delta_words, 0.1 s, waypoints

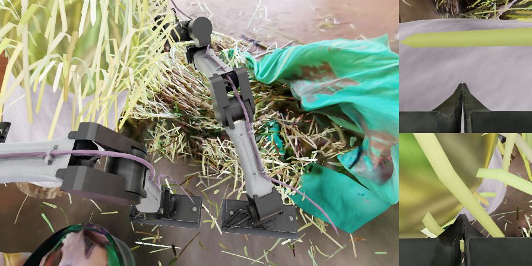R -196 448 511, -96 -11 -27, -28 61 74, 0. L -486 422 246, -41 35 84, 55 -63 54, 0. Camera 842, -4 89 45, 100 4 0

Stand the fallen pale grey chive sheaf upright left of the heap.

R left 13 down 27 away 13 tipnear 8 cw 3 tipleft 1 L right 14 down 1 away 16 tipaway 3 cw 4 tipright 3
